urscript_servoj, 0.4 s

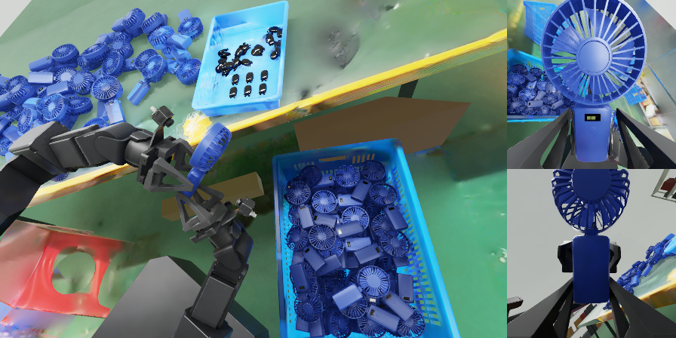R joints -21 -1 2 -86 -113 29 58, 457 -77 121, 24 69 68, 69 38 -62, 47. L joints 75 -22 -69 92 113 15 -38, 487 -94 149, 17 -90 -39, -67 -40 63, 67. Camera 454 -407 561, 21 46 -86, 56 -78 -28
servoj([-0.3595, -0.0152, 0.0423, -1.5079, -1.9792, 0.5141, 1.0157]) # right
rq_move(135) # right
servoj([1.3069, -0.3855, -1.2060, 1.6139, 1.9736, 0.2575, -0.6682]) # left
rq_move(84) # left

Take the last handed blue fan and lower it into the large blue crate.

servoj([-0.3442, 0.0014, 0.0358, -1.5381, -1.9549, 0.4749, 0.9966]) # right
rq_move(250) # right
servoj([1.3083, -0.3979, -1.2022, 1.6219, 1.9775, 0.2588, -0.6721]) # left
rq_move(72) # left
